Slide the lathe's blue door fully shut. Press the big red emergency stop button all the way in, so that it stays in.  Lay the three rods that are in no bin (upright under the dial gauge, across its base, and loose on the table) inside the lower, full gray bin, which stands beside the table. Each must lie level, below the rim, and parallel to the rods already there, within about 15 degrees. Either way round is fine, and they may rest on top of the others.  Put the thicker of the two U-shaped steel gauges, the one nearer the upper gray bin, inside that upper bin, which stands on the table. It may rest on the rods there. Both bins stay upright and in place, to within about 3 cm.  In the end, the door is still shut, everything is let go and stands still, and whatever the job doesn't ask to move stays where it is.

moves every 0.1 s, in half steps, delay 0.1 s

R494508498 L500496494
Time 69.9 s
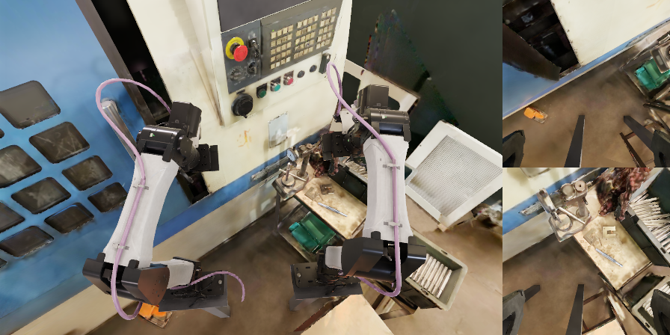C556 R553646360498589545600498507090 L451647350495589546600501509090

R489514495 L499494487
R476546504512510501500 L477474477516494502500
R463570515524518502500 L457454468531488502500
R455590536539528502500 L434432462550480507493
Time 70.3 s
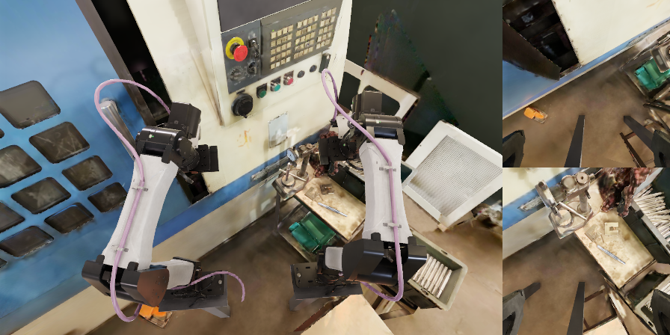C556 R549656358498590544600499506090 L450645347495587549600500510090

R460588564554538500500 L416418467561474510493
R461586583565546499489 L411418476566472516487
R460580589568550500489 L411418485567470520490
R459570591573552499483 L418420491564472523487
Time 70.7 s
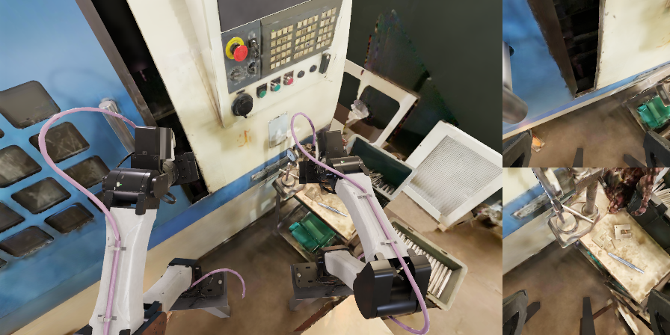C556 R540680360507583555600495495080 L437635339483567572597498525074

R459562591575554499488 L419416493564474525492
R463564594575556499483 L430416490558478524500
R465564592577556500488 L440420490550482524500
R463558592579556498483 L457430499540490521500
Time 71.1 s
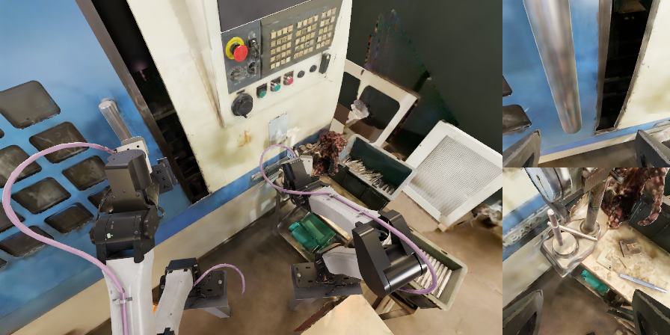C556 R532702368524569568597489477058 L425625334464543583592499540066

R460552589583554499489 L464438505535496517500
R454542579583550499494 L477456517525502515500
R452534570581548499500 L488468524520506511500
R450518565576544502500 L502474525514510508500
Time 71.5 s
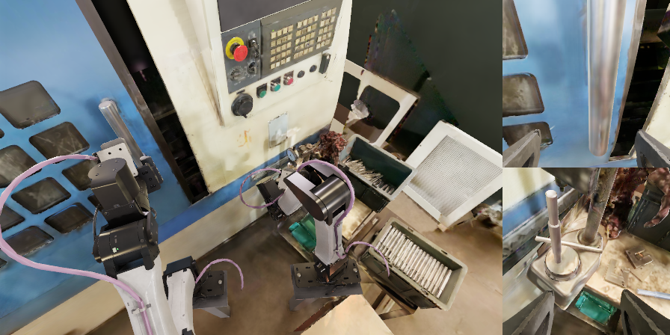C556 R525722376543548576590486459047 L419621334457532584589500545066

R457516553568542500500 L503476519513508507500
R478514538554536498500 L501476513511504507500
R495516528541532494500 L499480510509502506500
R511506520528524495500 L499484510509502505500
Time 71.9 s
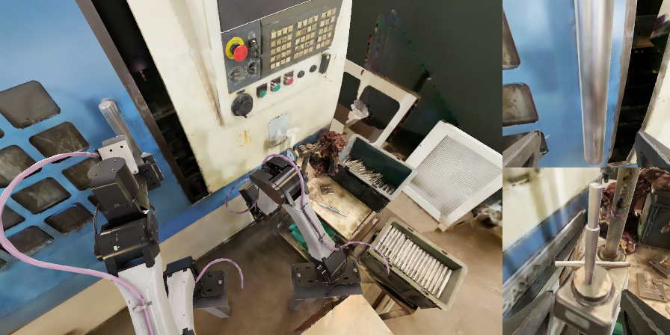C556 R518729384554528579583497444047 L419620335459530586590500543066

R516500517521518497500 L498484508507502504500
R516492510515512498500 L498484508507502504500
R514492508511510497500 L500484508507502504500
R511494505507508496500 L498484508507502506500
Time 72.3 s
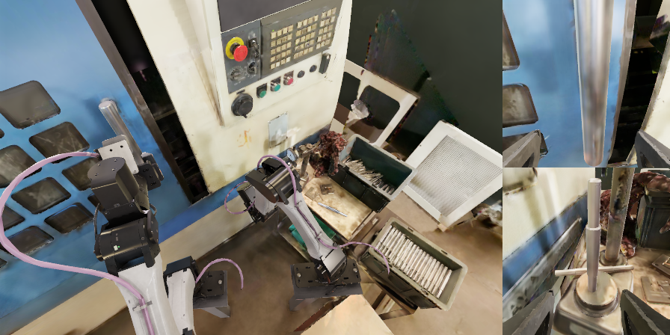C556 R519729386558523578580501441047 L419620335459530586590499543066

R510496503505506495500 L498484508507502506500
R508498500503506495500 L498484508507502504500
R508498500503506495500 L498484508507502504500
R511498499503506495500 L498484508507502504500
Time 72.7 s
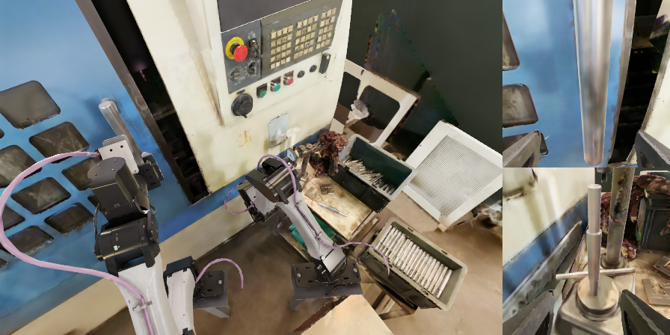C556 R518729387558523579580502440047 L419620335459530586590500543066

R511498499503506495500 L498484508507502504500
R511500499503506495500 L498484508507502504500
R511500499502506494500 L498484508507502504500
R511502497502506494500 L498484508507502504500
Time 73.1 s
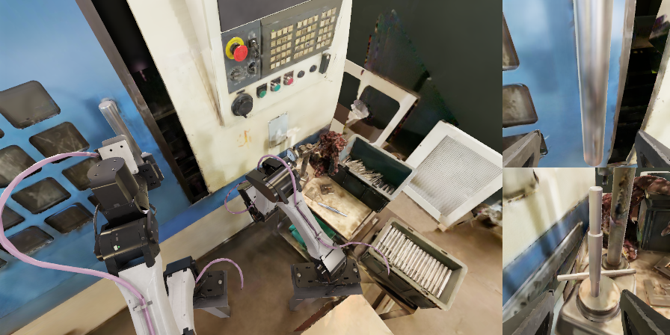C556 R518728387557522579580503441047 L419620335459530586590499543066

R511502497502506494500 L498484508507502506500
R511502497502506494500 L498484508507502506500
R511500497502506494500 L498484508507502506500
R511500497502506494500 L498484508507502504500
R511502497502506494500 L498484508507502504500
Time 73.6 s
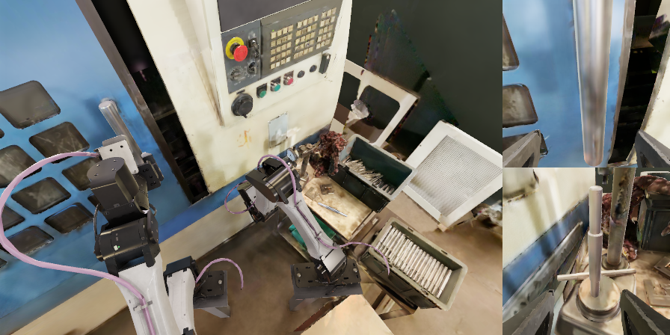C556 R518728387557522579580503441047 L419620335460530586591500543066

R511502497502506494500 L498484508507500504500
R511502497502506494500 L498484508507500504500
R511502497502506494500 L498484508507500504500
R511500497502506494500 L498484508507500504500
R509500498501506496500 L498484508507500504500
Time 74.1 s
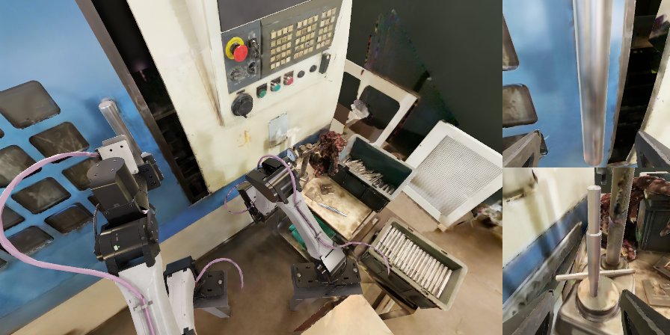C556 R519729386558522578580502440047 L419620335460530586591500543066

R506498502 L498484508507500504500
R504498501 L496484507507500504500
R504498501 L496484507507500504500
L498486506507500504500
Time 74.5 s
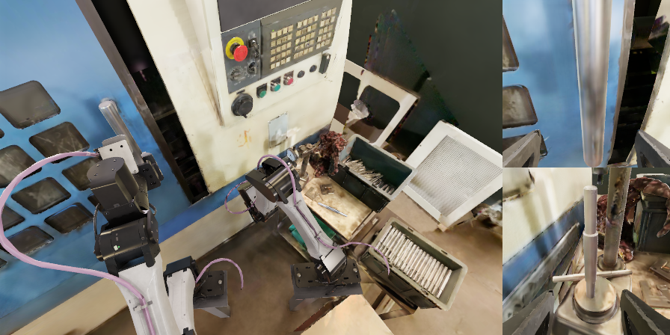C556 R519729386559521578579501439047 L419619336460529587591500542066

L498488506505500503500
L497490505
L497492503
L497490503
